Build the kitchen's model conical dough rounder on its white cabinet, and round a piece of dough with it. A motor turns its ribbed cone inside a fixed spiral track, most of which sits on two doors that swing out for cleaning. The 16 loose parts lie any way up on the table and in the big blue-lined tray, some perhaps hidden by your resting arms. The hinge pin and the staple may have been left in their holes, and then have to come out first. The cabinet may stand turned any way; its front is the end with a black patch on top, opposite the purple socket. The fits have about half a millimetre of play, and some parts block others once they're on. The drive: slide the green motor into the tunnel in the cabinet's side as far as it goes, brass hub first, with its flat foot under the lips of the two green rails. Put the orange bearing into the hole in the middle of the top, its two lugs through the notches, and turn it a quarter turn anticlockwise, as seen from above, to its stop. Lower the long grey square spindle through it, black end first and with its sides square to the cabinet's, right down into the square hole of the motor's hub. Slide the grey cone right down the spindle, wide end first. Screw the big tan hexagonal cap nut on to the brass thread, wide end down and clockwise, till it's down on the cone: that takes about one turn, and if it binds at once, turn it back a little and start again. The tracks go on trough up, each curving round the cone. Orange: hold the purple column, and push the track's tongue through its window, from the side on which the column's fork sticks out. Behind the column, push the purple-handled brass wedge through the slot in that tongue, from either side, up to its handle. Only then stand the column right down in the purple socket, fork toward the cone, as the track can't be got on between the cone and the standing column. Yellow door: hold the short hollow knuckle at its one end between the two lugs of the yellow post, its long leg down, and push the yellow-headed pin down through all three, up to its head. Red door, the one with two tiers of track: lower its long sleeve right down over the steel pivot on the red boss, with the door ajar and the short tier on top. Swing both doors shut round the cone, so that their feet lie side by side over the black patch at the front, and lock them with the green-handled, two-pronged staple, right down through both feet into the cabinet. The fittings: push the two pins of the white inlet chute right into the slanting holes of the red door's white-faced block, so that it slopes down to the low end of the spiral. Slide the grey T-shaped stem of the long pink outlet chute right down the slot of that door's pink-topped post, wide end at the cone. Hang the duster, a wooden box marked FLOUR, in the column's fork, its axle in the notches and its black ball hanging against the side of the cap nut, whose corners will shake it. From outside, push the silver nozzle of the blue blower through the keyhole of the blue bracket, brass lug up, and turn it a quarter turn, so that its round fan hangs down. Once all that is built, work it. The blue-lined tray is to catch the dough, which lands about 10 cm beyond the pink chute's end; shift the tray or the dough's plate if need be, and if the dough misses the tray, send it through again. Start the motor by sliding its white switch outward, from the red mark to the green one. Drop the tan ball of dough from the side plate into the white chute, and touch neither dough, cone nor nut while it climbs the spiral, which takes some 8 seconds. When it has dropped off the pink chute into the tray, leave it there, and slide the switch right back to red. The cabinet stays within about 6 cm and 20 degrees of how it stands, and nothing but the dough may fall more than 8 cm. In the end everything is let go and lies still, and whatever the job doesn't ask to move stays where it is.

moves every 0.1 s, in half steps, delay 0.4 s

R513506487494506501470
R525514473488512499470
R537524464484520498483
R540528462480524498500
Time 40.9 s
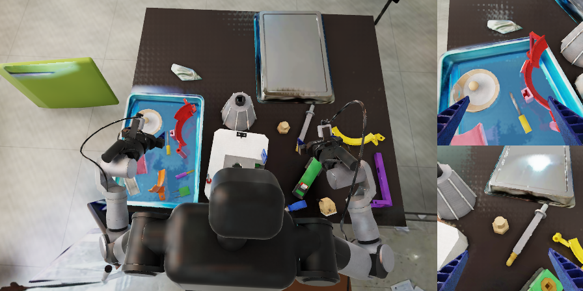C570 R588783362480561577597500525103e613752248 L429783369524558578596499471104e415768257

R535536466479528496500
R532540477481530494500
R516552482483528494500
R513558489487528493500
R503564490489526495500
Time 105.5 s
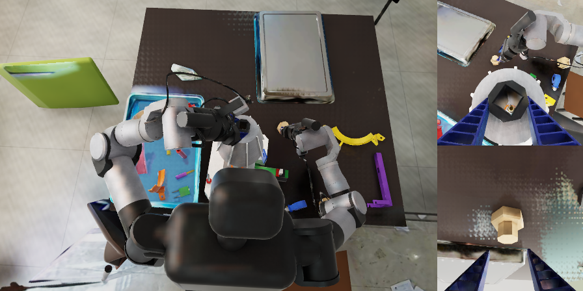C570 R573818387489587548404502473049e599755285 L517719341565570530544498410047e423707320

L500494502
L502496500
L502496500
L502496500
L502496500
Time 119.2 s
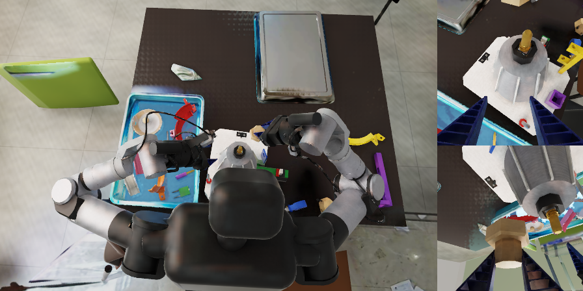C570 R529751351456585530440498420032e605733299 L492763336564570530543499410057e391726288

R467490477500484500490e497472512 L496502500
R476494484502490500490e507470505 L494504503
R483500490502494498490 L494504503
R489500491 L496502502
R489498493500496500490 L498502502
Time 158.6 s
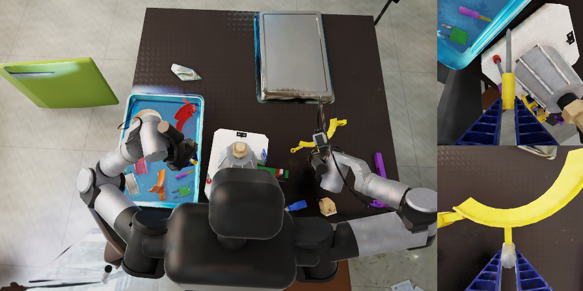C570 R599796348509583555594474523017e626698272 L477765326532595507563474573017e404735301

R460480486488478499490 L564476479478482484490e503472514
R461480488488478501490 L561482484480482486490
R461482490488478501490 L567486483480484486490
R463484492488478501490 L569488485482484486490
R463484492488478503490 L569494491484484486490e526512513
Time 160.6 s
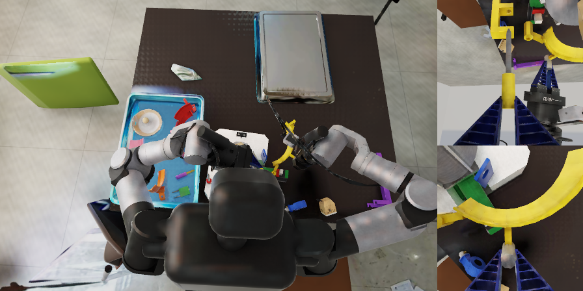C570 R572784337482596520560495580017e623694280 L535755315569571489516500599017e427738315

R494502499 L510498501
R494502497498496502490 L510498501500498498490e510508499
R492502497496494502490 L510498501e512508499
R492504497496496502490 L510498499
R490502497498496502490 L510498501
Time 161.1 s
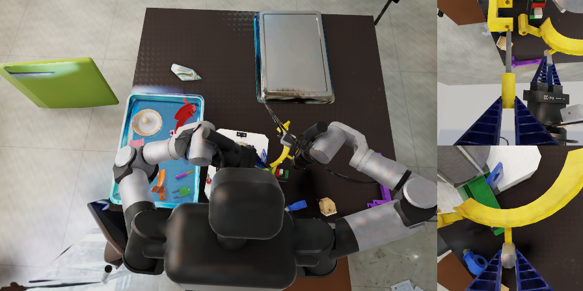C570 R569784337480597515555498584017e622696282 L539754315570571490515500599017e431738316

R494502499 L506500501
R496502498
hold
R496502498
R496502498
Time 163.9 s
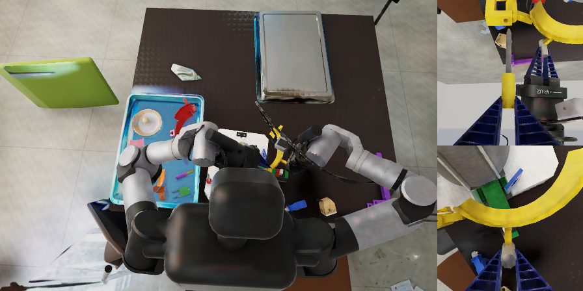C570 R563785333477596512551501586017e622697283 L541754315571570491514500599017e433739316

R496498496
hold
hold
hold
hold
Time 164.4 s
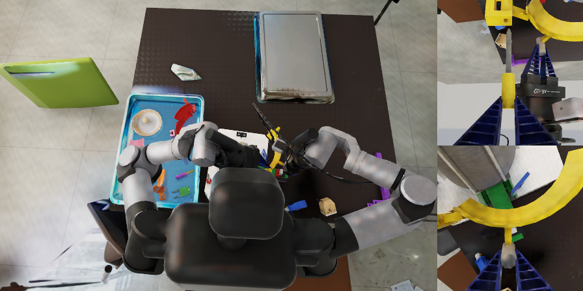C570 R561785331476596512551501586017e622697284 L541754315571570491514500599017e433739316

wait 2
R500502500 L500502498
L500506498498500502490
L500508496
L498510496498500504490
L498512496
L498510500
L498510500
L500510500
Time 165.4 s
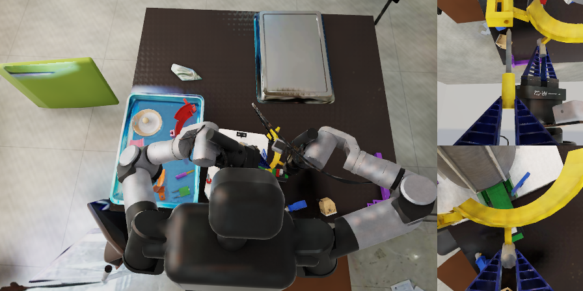C570 R561785331477596512551501586017e622697284 L541755315570571490513500599017e433739316

L500510500
L500510498
L498510498
L498512498
L500510498
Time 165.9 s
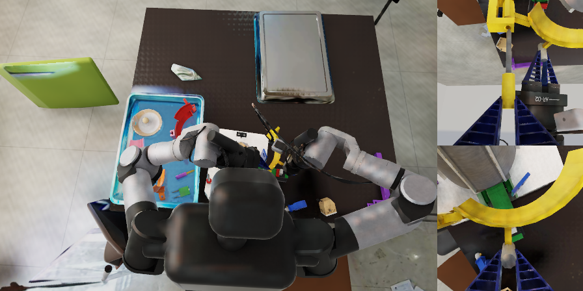C570 R561785331477596513551501586017e622697284 L541757314569572490513501599017e433740316

L500508500
L500508500
L500508500
L500508500
L500510500
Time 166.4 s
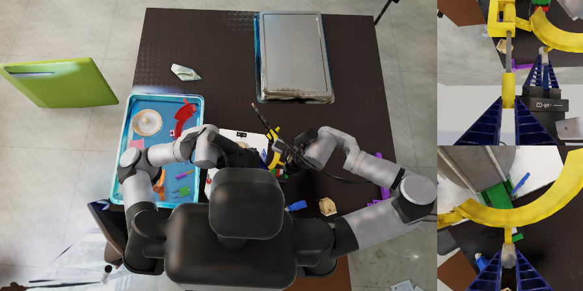C570 R561785331477596513551501586017e622697284 L541760314569572490513501599017e433741315

L500512502
L498512502
L498512502
L498512502
L498514502
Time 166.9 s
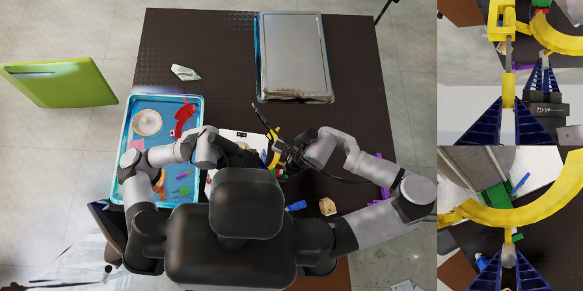C570 R561785331477596512551501586017e622697284 L541762314569572490513501599017e432742315

L498514502
L498514502
L498514502
L498514502
L498512502
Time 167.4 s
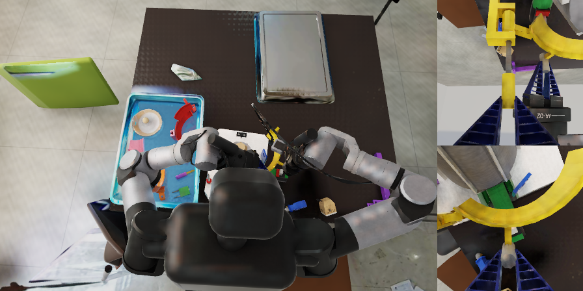C570 R561785331477596512550501586017e622697284 L541764314569571490514501599017e432744313

L498512502
L498514502
L498516502
L498516502
L498514502
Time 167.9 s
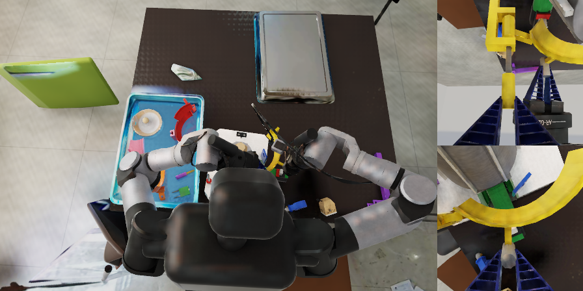C570 R561785331477596512550501586017e622697284 L541767314569571490514501599017e431745312

L498514502
L498514502
L498514502e501514490
L498514502e501514490
L498512502
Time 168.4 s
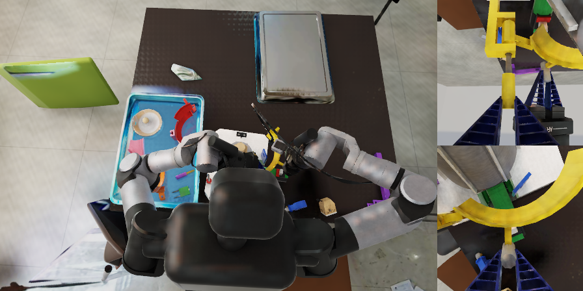C570 R561785331477596512551501586017e622697284 L541770314569571490514501599017e431747311

L498512502
L498514502
L498514502
L496514502
L496516502
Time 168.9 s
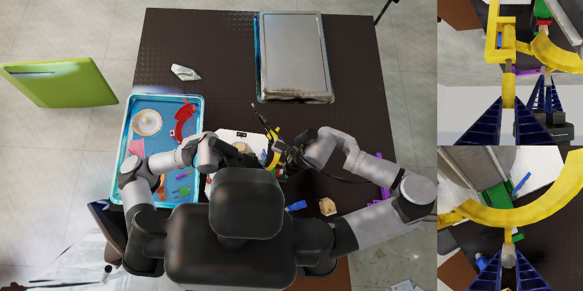C570 R561785331477596512551501586017e622697284 L541772314569571490514501599017e431749310

L498516502
L498514502
L496516502
L496514502
L496514502
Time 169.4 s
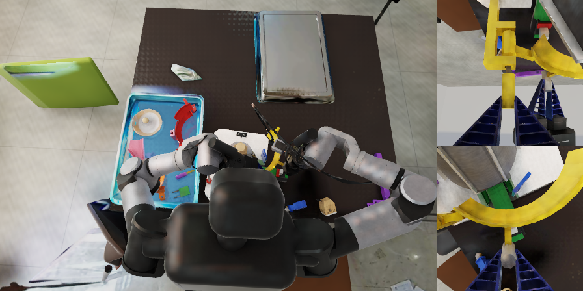C570 R561785331477596512551501586017e622697284 L541775314570571490514501599017e431750309

L496514502
L496512502
L496508502
L496506502
L496506502
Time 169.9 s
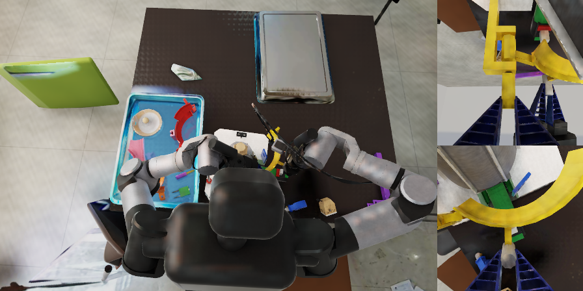C570 R561785331477596512551501586017e622697284 L541777314570571490514501599017e430751308

L496504502
L500500500
hold
hold
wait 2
R504500504
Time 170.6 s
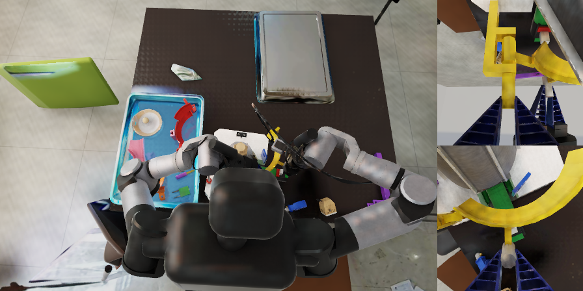C570 R561785331477596512551501586017e622697284 L541777314569571490513501599017e430751308

R507500505
R509500505
R506500503
R506500503
R506500503
R506500503
R506500503
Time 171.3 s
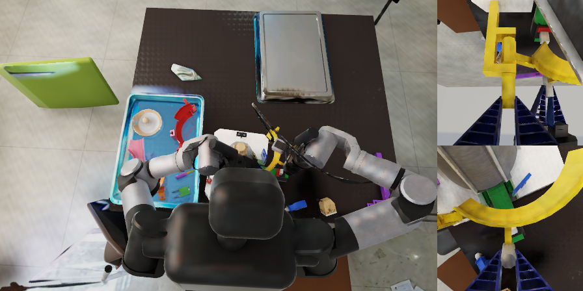C570 R561785331476596512550502587017e622697284 L542777314569571490513501599017e431751308

R506500503
R506500503
R504500502 L500500500500500498520
R500500500500500500490 L500500500500500498520
R500500502500500500520 L500498498500500498515
R500500502500500500520 L502496498
R500500500500500500515 L504496498
L504496500
L504496498
L504496498
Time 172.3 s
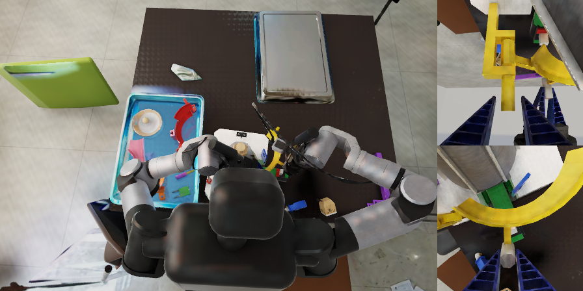C570 R561785332476596512550502586027e622697284 L541778314569572490513500599035e430751307

L504496498
R502488496 L500492498
R506476495 L498488498
R508462497 L492484499
R510452495 L488482499
R521450490502500502516 L486480501
R529452485504500502516 L486478501
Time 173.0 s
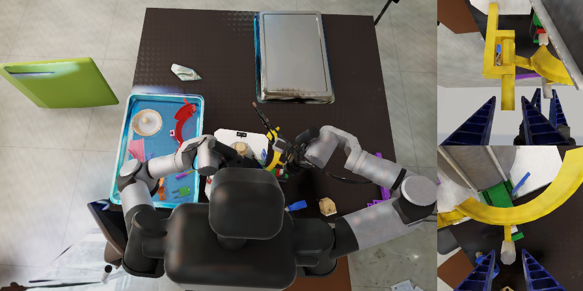C570 R562784331476596512550502586036e622696282 L541777314569571491513500599035e430751307

R542466478506502503508 L486478501
R549478471507502505500 L486478499
R557492466505504506500 L484478500
R557498466507506505500 L484476502
R559506466507506507500 L484478502
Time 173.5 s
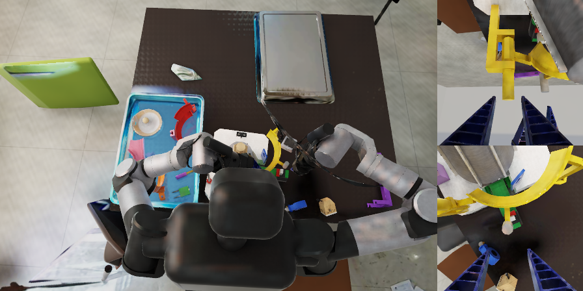C570 R567772328475596514550500586050e624689273 L537774315569571490513500599035e427749308

R559512466505504508500 L484478500
R559518466505506508500 L484478500
R559520470507508507500 L484480500
R559526472505510508500 L484480500
R559528472505508510500 L482480500
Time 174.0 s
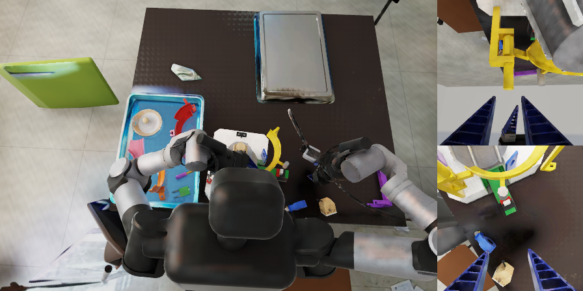C570 R582769321470593522552497585051e624680250 L532769315569571490513500599035e423747308

R560530474505510510500 L482480500
R560530478507512507500 L482480498
R556528482507512509500 L482482498
R551528489505516508500e509578451 L482482500
R528518497502512504500 L492488499
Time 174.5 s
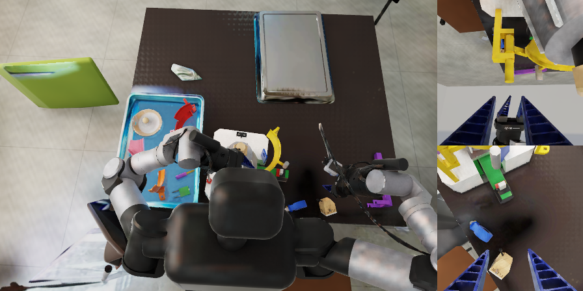C570 R597775313464589529556495583051e620678237 L527764316569571490513500599035e419744307

R508506497 L500494498
L502496496
L502498496
L502498496
L502496498
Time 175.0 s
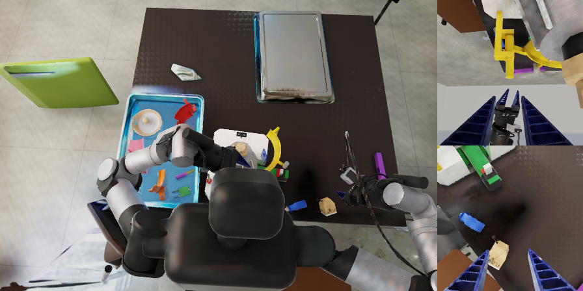C570 R608780310464586536564495576051e622691226 L523761316569571491513500599035e416742307

L502496498
L502496498
L502496498
L502496498
L502496498
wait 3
R517506490502504500500 L496496500
R532510479500512496500 L492492501
R520508482498508498500 L492496501
R505502493
hold
hold
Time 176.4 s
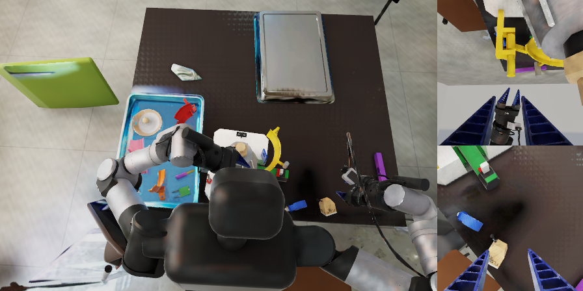C570 R611781309466586538567494574051e621691225 L523760316570571490513501599035e416742307

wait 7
R517506492498504502500 L496496500
R533508487494510501500 L492492501
R523506490496508500500 L494494501
R508502497
hold
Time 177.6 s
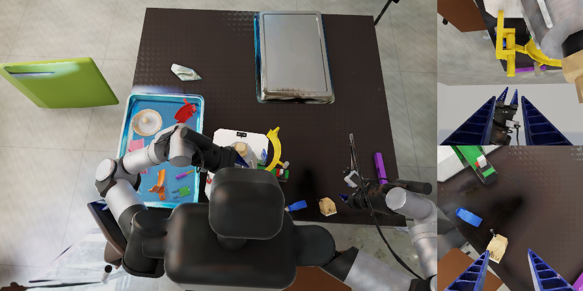C570 R613782307467587538569495572051e621691223 L522760316570571490513501599035e415741307

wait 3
R502500498498498498500e500498502
R506498501e501496506
R512496503497498494500e501490510
R519492506497496488500e502482516
R523490508495494486500e502480522
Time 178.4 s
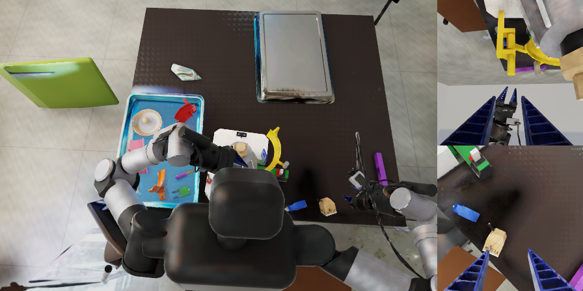C570 R616783306469588537572496569051e621690224 L521759316570571490513500599035e414741306

R526490513495492486500e505478528
R528488517494490483500e505476534
R528488521492490481500e504476540
R523488528492488483500e507478546
R520490534494486483500e505482550
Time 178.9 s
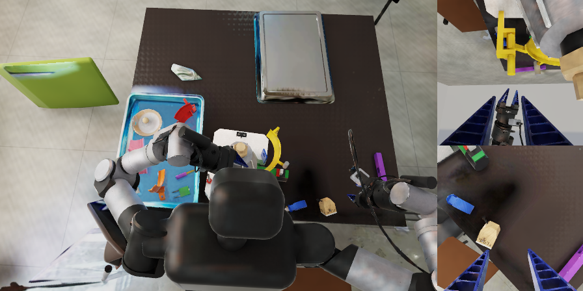C570 R621781307475591533568493573051e621686228 L521759316570571490513500599035e414741306

R514492539494486483500e506484554
R505496546494484484500e506490558
R495500553495484486500e508500561
R486506556497484488500e508508561
R476512559499484492500e508514559
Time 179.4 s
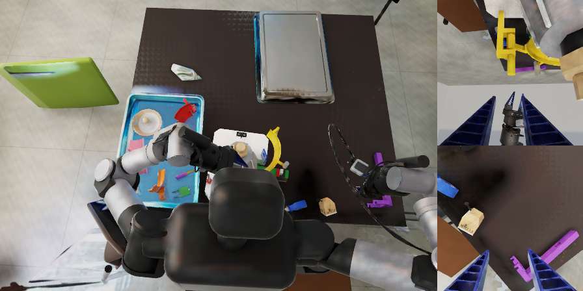C570 R627778315487596525558487581051e623681240 L521759316570571490513500599035e414741306

R468518558500486496500e508524557
R462524558502490500500e508532554
R458526559502492504500e509540549
R455528555505494506500e508548543
R457530553507500509500e509558531
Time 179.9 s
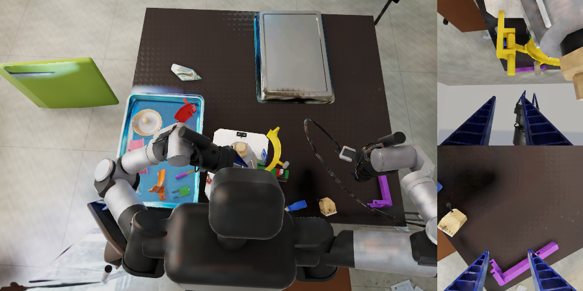C570 R623779329494598521543484589051e625683255 L521759316570571490513500599035e414741306

R460532542505506512500e510568521
R470530537507510513500e509570511
R479528534510514515500e506568499
R494528525508520515500e505570489
R508524517508526515500e502568480
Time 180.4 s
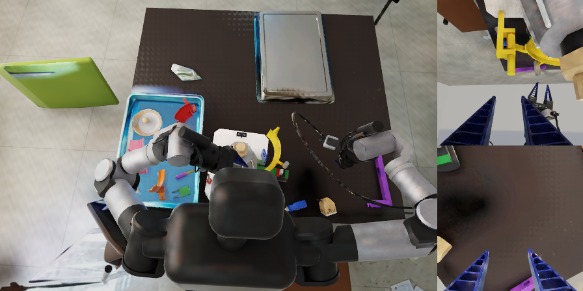C570 R612787344488596524540482590051e627695266 L521759316570571490513500599035e414741306

R527524509508530515500e501566470
R546524497506534516500e498562460
R563524485505540514500e495558452
R578524474505542510500e494552446
R588524459503542508500e490544443
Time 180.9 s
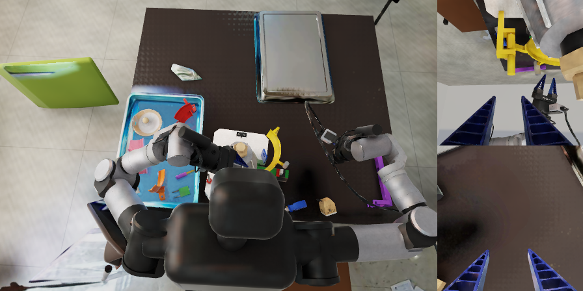C570 R610794351481592535557482580051e628713264 L521759316570571490513500599035e414741306

R597522448503544508500e488538439
R604520435501546506500e485532437
R606518421498544502500e484526437
R604512413500542500500e484518437
R599510407500542500500e482514440
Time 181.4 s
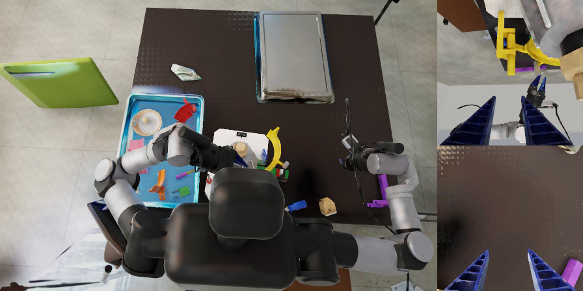C570 R628800345486588545584486553051e627727251 L521759316570571490513500599035e414741306

R593508406498538498500e482510446
R583504407498534496500e483504451
R571500412498530496500e484502457
R558498424498526498500e486500465
R546498437498522498500e489500473
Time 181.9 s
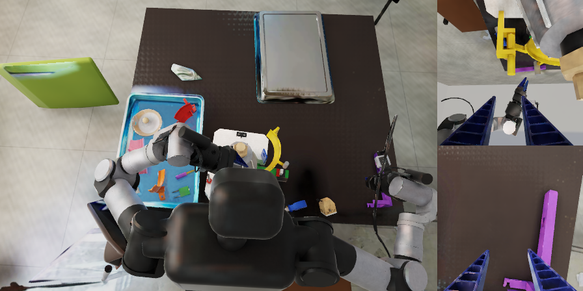C570 R655804324503588547598487517051e622733235 L521759316570571490513500599035e414741306

R531498453498514498500e492500481
R517498472498508498500e495500488
R507498489e498500496
hold
hold
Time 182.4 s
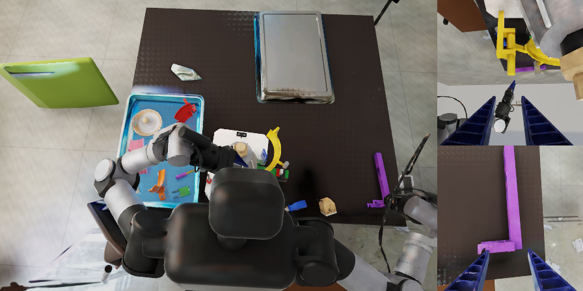C570 R671804304516589543599485494051e619733226 L521759316570571490513500599035e414741306

hold
hold
R500506502 L488516499507508505487
R502512504 L476530496511518509487
R503516508 L463538496515524511493
R503518510 L455540497519526510500
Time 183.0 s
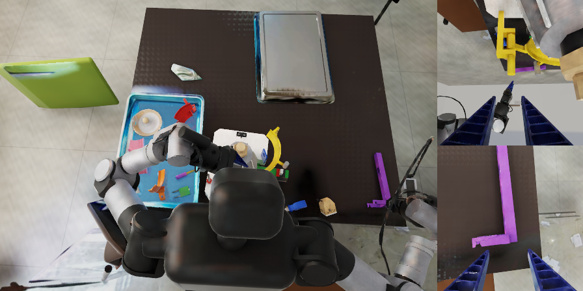C570 R672804302518589542598484492051e618734225 L521759316570571490513500599035e414741306

R503518512 L449534497519526512500
R501518512 L447530495517528512500
R503518512 L445524498517530512500
R503518512 L442522502517528512500
R503518510 L438520506519528510500
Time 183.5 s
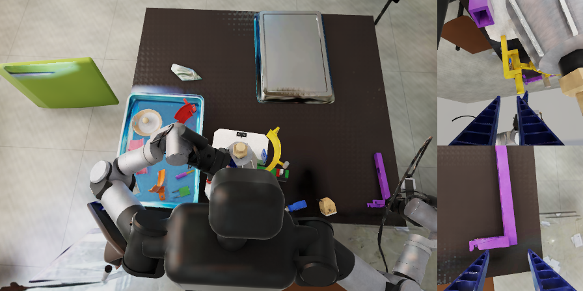C570 R673807303518589542598484491051e618735226 L512767315561578488533488594023e411740304

R503518510 L436520505517528510500
R503518510 L438518504515526512500
R501518512 L438516506515528511500
R501514508 L436516507515528511500
R501510506 L437518509513526511500
